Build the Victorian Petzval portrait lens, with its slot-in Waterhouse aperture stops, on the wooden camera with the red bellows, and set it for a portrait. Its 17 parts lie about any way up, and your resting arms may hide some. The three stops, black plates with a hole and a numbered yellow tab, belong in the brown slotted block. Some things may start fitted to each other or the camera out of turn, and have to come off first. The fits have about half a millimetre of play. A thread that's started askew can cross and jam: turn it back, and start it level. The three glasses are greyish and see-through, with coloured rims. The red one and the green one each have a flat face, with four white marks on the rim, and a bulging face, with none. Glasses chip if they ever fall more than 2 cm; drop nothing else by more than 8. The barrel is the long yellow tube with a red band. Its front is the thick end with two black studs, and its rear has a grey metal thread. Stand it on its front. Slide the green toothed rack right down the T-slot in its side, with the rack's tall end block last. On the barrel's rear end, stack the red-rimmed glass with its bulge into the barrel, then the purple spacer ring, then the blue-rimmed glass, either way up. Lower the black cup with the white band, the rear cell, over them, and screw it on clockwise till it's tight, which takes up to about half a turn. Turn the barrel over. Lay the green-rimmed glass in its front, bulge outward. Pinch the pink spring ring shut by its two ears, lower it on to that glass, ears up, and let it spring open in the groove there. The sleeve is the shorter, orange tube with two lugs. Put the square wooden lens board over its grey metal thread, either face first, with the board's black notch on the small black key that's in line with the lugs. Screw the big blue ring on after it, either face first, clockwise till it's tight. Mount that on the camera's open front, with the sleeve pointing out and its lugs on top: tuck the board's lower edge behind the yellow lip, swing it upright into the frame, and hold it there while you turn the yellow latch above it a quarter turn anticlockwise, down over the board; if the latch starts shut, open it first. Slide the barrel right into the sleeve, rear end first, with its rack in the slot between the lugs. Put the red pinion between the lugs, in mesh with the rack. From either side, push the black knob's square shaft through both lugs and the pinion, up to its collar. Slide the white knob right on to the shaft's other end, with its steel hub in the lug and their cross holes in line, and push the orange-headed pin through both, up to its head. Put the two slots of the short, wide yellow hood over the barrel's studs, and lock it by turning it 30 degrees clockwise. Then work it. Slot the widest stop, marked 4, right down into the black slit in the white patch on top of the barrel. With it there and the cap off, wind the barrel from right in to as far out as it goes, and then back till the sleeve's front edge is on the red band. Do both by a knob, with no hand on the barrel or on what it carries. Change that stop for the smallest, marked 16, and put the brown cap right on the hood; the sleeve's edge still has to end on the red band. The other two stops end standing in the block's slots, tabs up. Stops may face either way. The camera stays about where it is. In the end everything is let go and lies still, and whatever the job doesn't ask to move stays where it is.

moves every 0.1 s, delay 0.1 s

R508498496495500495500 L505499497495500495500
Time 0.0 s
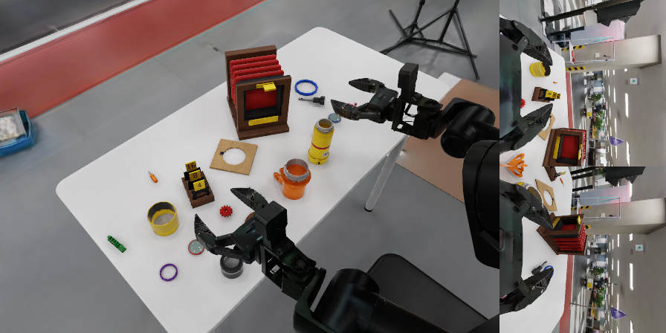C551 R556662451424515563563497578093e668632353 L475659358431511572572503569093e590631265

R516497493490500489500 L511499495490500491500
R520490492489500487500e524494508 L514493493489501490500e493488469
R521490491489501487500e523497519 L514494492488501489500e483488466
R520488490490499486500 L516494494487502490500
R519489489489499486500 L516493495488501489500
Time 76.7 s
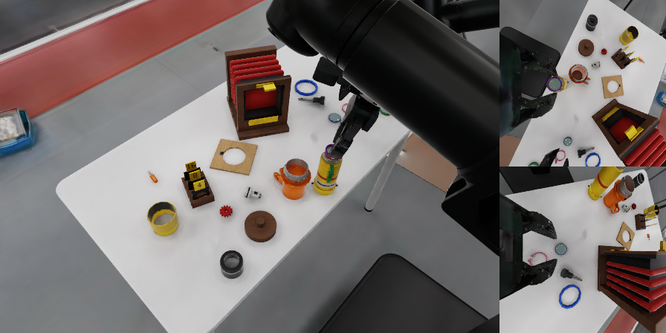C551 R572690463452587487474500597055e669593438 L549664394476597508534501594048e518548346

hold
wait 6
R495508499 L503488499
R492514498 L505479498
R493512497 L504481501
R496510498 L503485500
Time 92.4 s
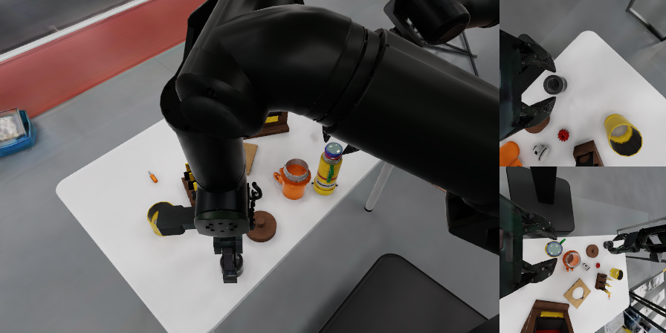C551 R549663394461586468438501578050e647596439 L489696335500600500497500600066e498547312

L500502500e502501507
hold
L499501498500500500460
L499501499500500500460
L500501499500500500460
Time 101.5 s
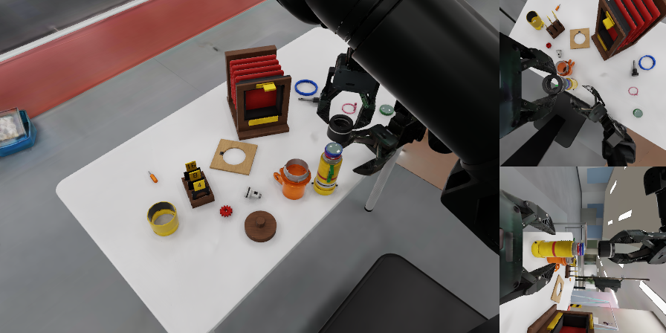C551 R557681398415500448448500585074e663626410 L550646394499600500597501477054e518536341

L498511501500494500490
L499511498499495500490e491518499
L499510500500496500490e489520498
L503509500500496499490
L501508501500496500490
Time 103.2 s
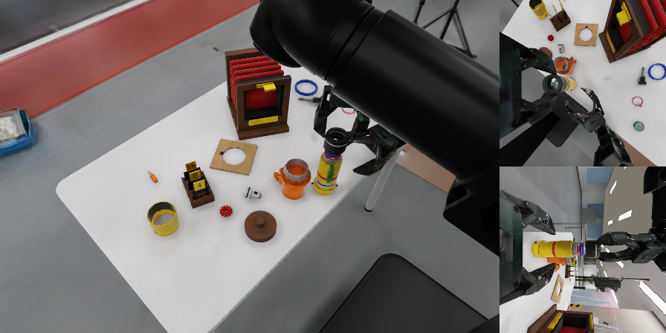C551 R557681398415500448448500585074e663626410 L549655394499600500599501489054e513548341

L502506500
L500507500
L499505500
L500505500
L499507501e496514498
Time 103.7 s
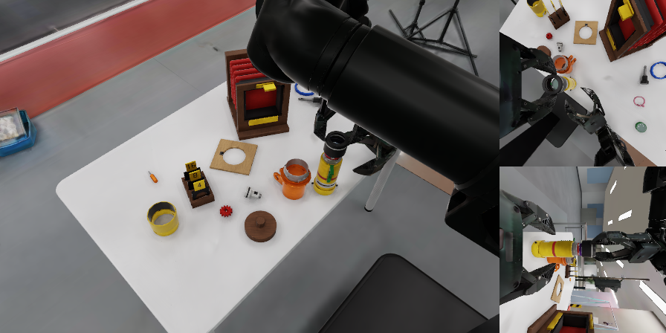C551 R557681398415500448448500585074e663626410 L550658394500600500599500489054e511554341

L499506500e496515497
L502506499
L500505500
L499505500
L499505501
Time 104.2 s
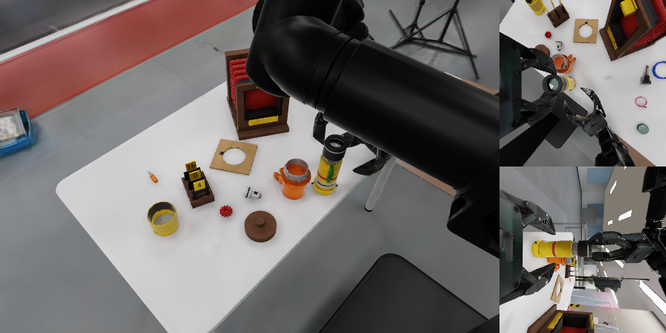C551 R557681398415500448448500585074e663626410 L550661394500600500599500489054e510558340

L500505501e498511498
L500505500e497513498
L501504500
L500503500
L499503500
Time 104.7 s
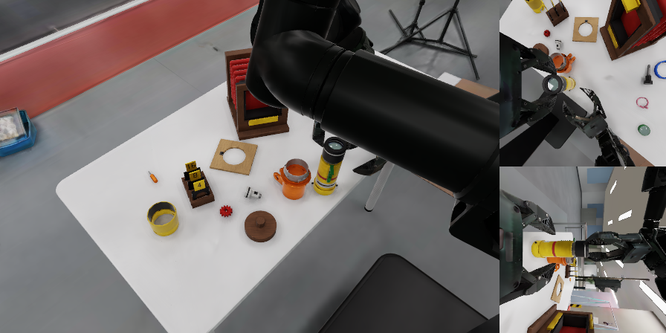C551 R557681398415500448448500585074e663626410 L550663394500600500599500489054e510562340

L500503500
L500503500
L500504500e498510498
L500500500
L500500500
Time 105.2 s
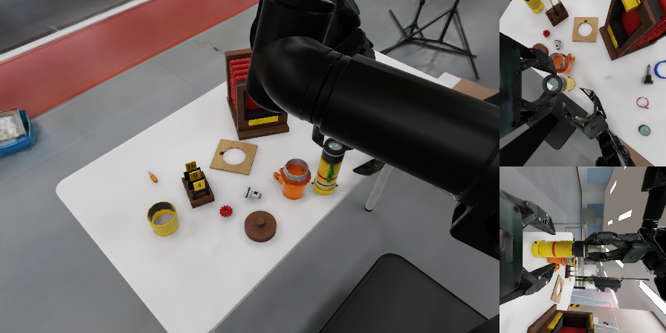C551 R557681398415500448448500585074e663626410 L550664394499600500599500489054e510563340

L499500500
hold
R493500495
R486500491500501500500
R487499492
R490499495
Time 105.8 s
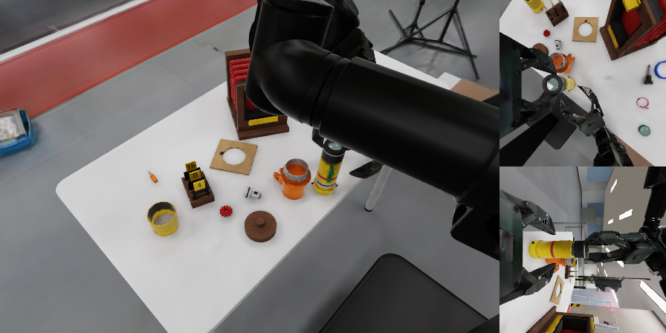C551 R554681396414500448448501586074e662626409 L549664394500600500599500489054e510564339

R490499496500501500500
R490499496
R494499496
R494499498
R494500498
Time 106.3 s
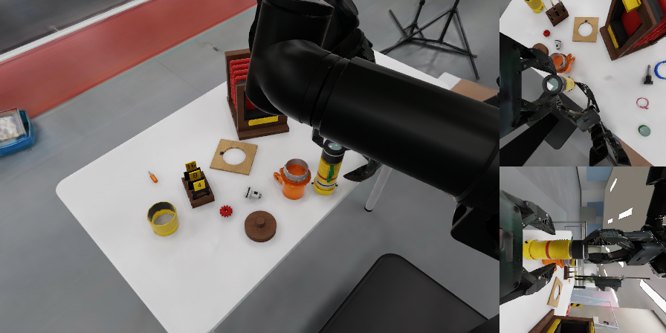C551 R550681394414500449449501586074e661627408 L549664394500600500599500489054e510564339

R493499497
R493500497
R495500499
R497499500
hold
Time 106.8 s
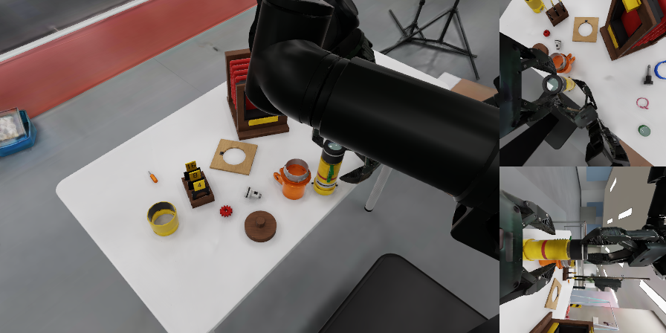C551 R547680392414500449449501586074e659628408 L549664394500600500599500489054e510564339

R500500501500500500460
R500500501500500500460
R500500501500500500460
R500500500500500500460
R500500500500500500460
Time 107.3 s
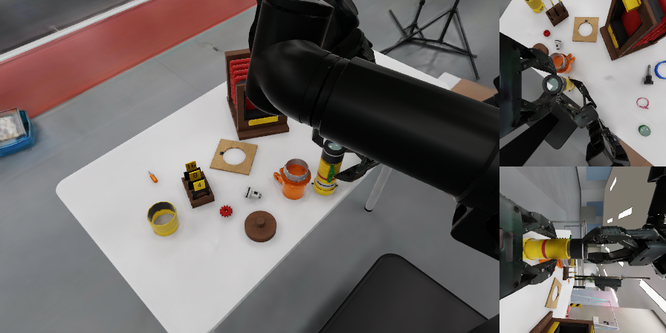C551 R547681392414500449449501586054e659628408 L549664394500600500599500489054e509564339

R500500500501500500460
hold
hold
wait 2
L500500500500512500490
L500499500500524500490
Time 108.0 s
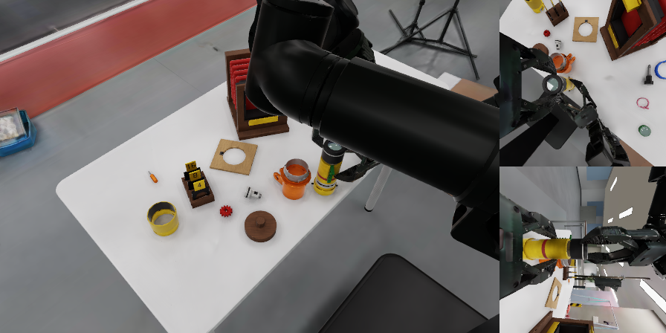C551 R547681392414500449449501586054e659628408 L549664394500600500599500486054e510564340

L501499500500528501490
L501499501500528500490
L502499501500528500490
L502499501500528500490e503489503
L503499500500528500490e501473502
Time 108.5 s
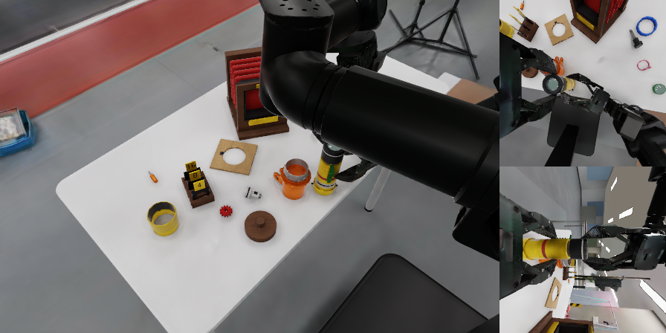C551 R547681392414500449449500586054e659628408 L549664394500600499580499440054e513567343

L500497499500530501490
L500497499501530501490
L500499498501529501490
L499502498500529501490
L499502498499529501490
